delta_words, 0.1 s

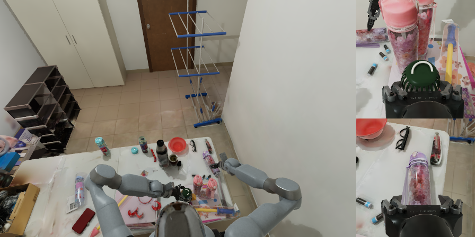R 259 1284 672, -20 85 49, 93 0 36, 83. L 28 1264 426, 69 71 13, 19 -1 -98, 80. Camera 1375, -2 73 68, 100 3 0

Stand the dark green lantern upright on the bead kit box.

R right 0 open 1 L right 2 down 5 away 2 tipaway 0 close 41
